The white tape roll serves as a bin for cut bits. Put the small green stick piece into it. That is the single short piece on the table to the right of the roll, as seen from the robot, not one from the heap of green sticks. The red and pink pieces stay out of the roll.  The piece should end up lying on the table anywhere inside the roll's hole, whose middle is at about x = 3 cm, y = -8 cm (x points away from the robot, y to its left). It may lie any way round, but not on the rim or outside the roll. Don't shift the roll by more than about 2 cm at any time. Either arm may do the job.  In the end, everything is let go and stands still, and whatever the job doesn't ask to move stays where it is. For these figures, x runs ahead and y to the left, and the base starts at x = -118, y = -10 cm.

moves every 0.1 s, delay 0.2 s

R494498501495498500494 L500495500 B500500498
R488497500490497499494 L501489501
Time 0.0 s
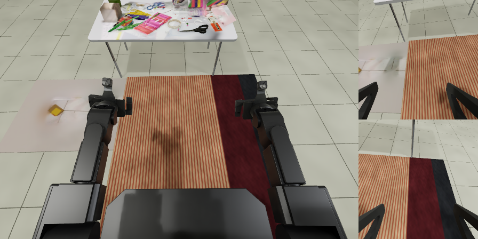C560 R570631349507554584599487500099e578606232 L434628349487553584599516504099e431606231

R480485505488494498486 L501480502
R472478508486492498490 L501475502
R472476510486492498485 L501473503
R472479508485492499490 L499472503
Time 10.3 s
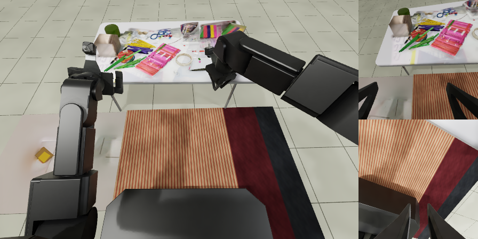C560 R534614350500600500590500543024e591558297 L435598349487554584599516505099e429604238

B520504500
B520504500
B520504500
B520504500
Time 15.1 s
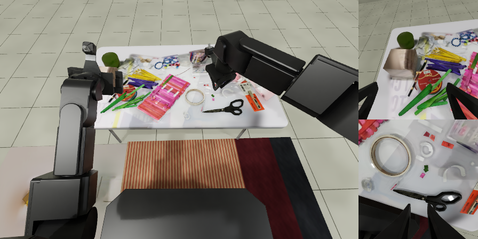C560 R534614350500600500590500543024e591558297 L435598349487554583599516505099e429604238

B520504500
B515504500
B510503500
B506502500
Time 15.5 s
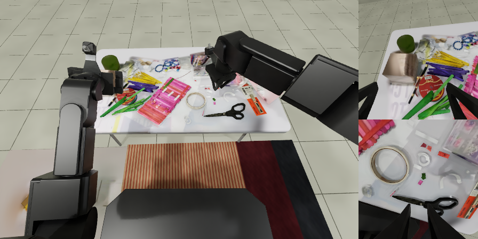C560 R534614350500600500590500543024e591558297 L435598349487554583599516505099e429604238

hold
hold
hold
hold
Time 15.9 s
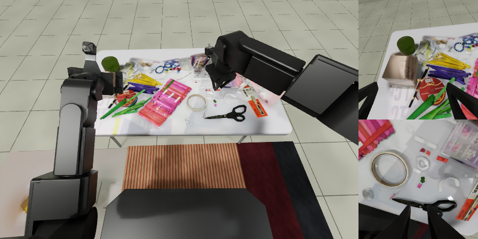C560 R534614350500600500590500543024e591558297 L435598349487554583599516505099e429604238

R503514502
R505525503
R506523501
R503524497e497495504
R500521499e496491507
R506516501
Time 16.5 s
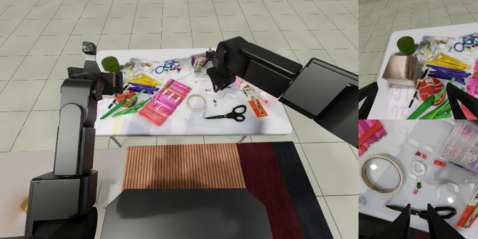C560 R534622351497600500590502543024e590559297 L435598349487554583599516505099e429604238

R505510504
R501509502
R499509500e496494505
R499509499e496493506
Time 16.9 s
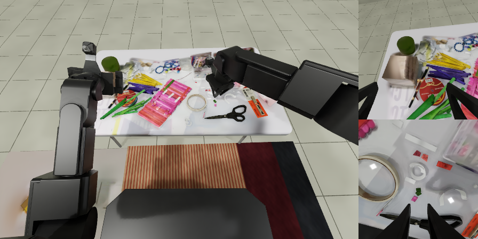C560 R536627352500600501590500543024e589558298 L435598349487554583599516505099e429604238

R503507501
R502505504
R500506502
R499504500
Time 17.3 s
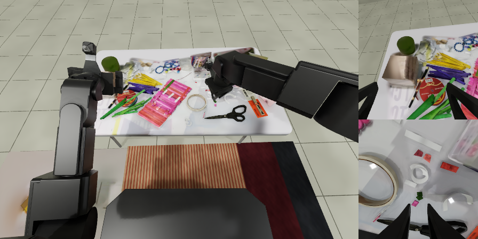C560 R536631351500600500590500543024e588557299 L435598349487554583599516505099e429604238

R499502499e498496503
Re499495503
hold
R501497503
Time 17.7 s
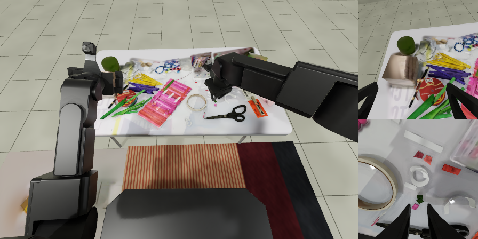C560 R536633351500600499590500544024e587557300 L435598349487554583599516505099e429604238

R501498502
R501499502
hold
hold
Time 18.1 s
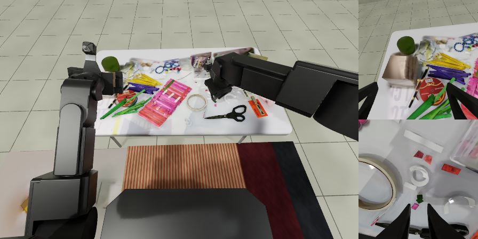C560 R536632352500600500590500543024e587556300 L435598349487554583599516505099e429604238

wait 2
R500504499499501501500
R499508499
R499510499
R497511498
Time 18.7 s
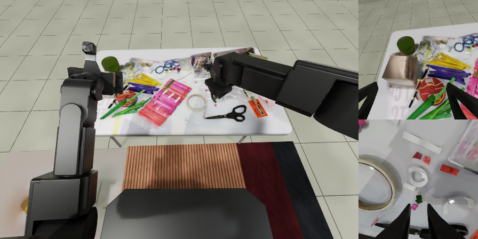C560 R536632352500600500590500543024e587556300 L435598349487554583599516505099e429604238

R495511496
R496511494
R497512494e495501502
R497512495e495500502
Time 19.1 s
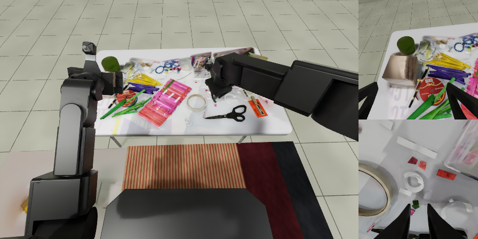C560 R536634353500600501591500542024e586556300 L435598349487554583599516505099e429604238

R499509497
R500500500500500500500 B500500500
R500500500500500500500 B500500500
hold
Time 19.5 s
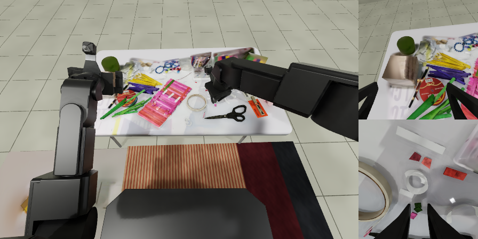C560 R536637352499600499591501542024e586557300 L435598349487554583599516505099e429604238

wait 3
R499502499
R499503499
R500503500
R500503500
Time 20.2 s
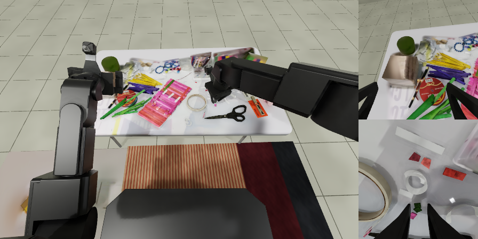C560 R536637352499600499591501542024e586557300 L435598349487554583599516505099e429604238

R500503500500500500495
R500502500500500500495
R500503499500500500492
R499503499500500500492
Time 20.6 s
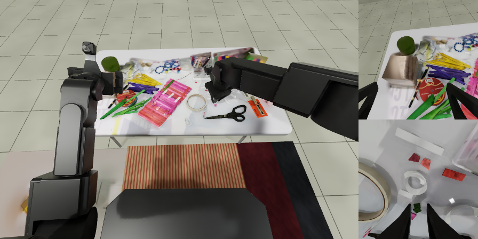C560 R536637352499600500590501543021e586557300 L435598349487554583599516505099e429604238

R499503498499500500493
R498502497499500500495
R497502498499500500495
R497502498500500501495
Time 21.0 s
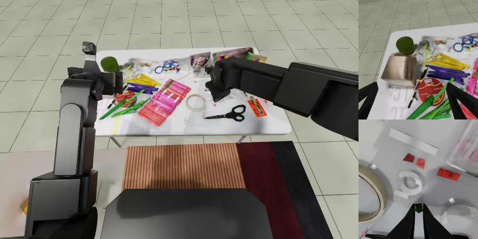C560 R537637353499600500591500542011e586556301 L435598349487554583599516505099e429604238

R497502498500500501495
R498497497499500500506
R498491497
R498482499
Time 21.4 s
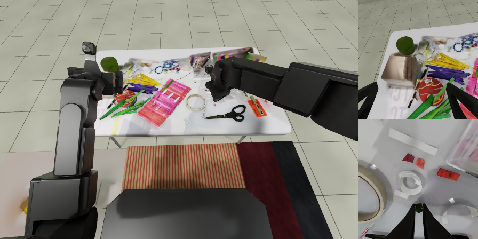C560 R537637353500600500591500542011e586556300 L435598349487554583599516505099e429604238

R499472502
R502470505e512479504
R506468510503500501500e512476506
R507478509503499499500
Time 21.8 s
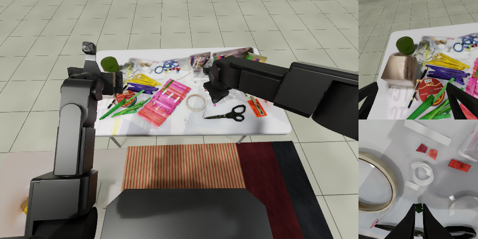C560 R534632350499600496591503541011e587555301 L435598349487554583599516505099e429604238

R505491503
R504496501
R505496501
R505496501
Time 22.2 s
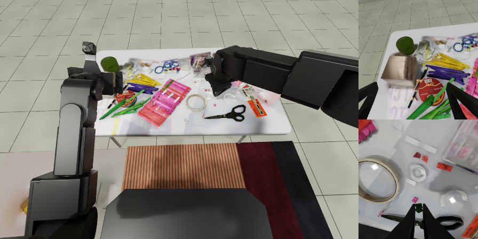C560 R535627352499600500591501542011e588551302 L435598349487554583599516505099e429604238

R505496501
R504497501
R503497501
R501497502
R500498502
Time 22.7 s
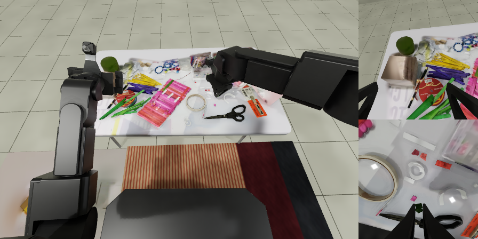C560 R536627352499600499591501542011e589551302 L435598349487554583599516505099e429604238

R500498502
hold
hold
hold
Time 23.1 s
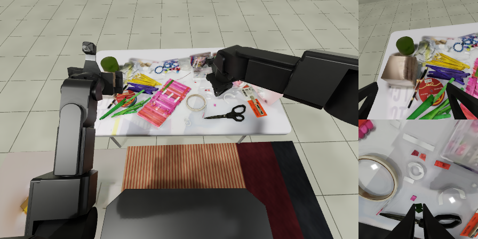C560 R536626352499600500591501542011e588550302 L435598349487554583599516505099e429604238

R491500499
R482501498
R467500497
R455500495
R464501497
R473506498
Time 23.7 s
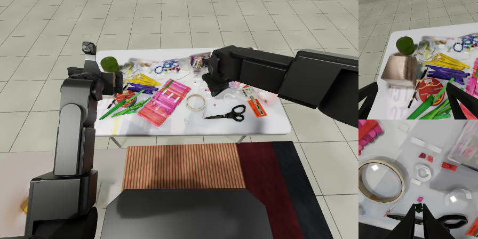C560 R527626351499600499591501541011e584551303 L435598349487554583599516505099e429604238

R479511499e478500506
R480513499e477500506
R485508499
R492508503
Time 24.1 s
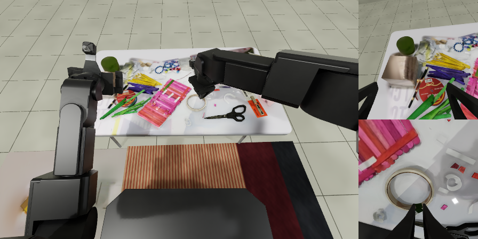C560 R518629349499600498590502543011e577552305 L435598349487554583599516505099e429604238

R499512503
R499515501
R496514499
R496515496
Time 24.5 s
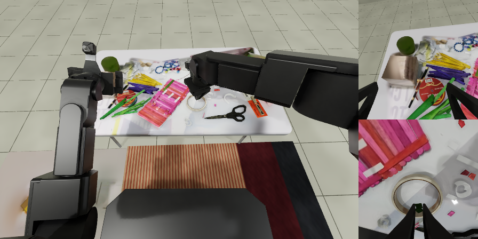C560 R516630350499600500591501542011e573552306 L435598349487554583599516505099e429604238

R497515496
R498514497
R498514497
R498513496
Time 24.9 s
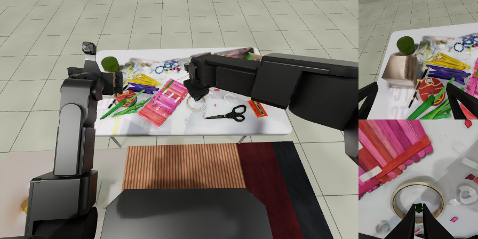C560 R516633351499600500591501542011e572554306 L435598349487554583599516505099e429604238

R498510496
R498508497e495500501
R497506497
R498504498
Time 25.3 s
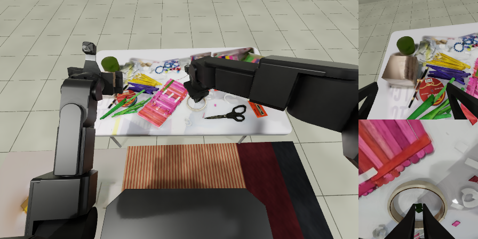C560 R516635350498600500591502542011e571554306 L435598349487554583599516505099e429604238

R496501502
R497501501
hold
hold
